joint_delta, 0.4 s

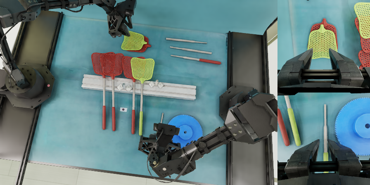R joints 38 29 4 -25 80 142, -159 -111 42, 55 -2 -84, -8 -100 -3, 19. L joints 46 20 11 -41 44 78, 287 62 85, -7 -55 -83, -99 10 1, 35. Camera -239 -27 897, 29 2 -96, 11 -99 1

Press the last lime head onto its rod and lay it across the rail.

R500502500502500501499 L500500500500500500499
